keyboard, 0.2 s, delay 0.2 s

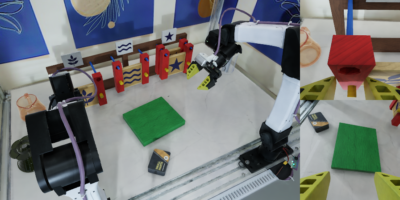R 170 516 617, -71 58 -40, -59 -17 79, 53. L -306 548 567, -38 51 77, 90 0 44, 33. Camera 693, 0 70 71, 100 0 0

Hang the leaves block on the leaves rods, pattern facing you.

L> a1 w2 x33
